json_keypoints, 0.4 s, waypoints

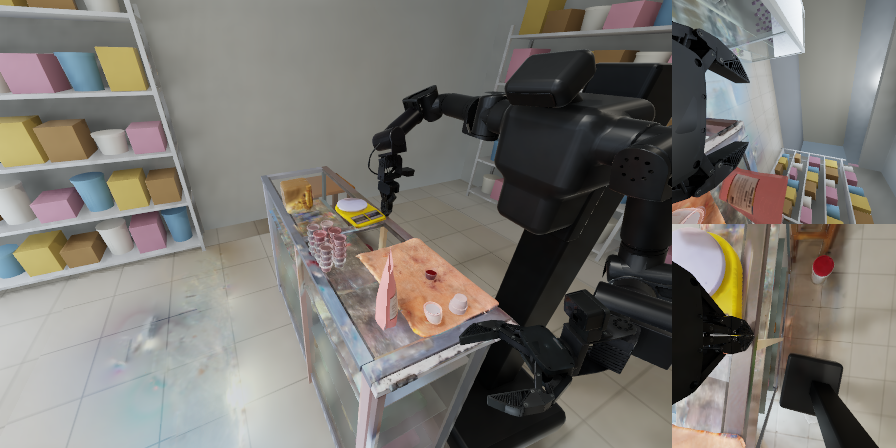R 225 -447 15, -1 0 -100, -22 98 0, 0. L 478 330 144, 92 -27 -27, -28 -96 1, 103. Camera 783 530 618, -26 -82 -51, -95 31 0
{"right": {"points": [225.4, -446.7, 135.1, 226.8, -456.4, 15.1, 222.5, -436.9, 15.1]}, "left": {"points": [367.3, 363.2, 177.0, 460.8, 271.4, 145.2, 495.3, 389.4, 143.6]}}

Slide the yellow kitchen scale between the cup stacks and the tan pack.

{"right": {"points": [247.7, -435.5, 134.9, 248.7, -445.2, 14.9, 246.6, -425.3, 14.9]}}
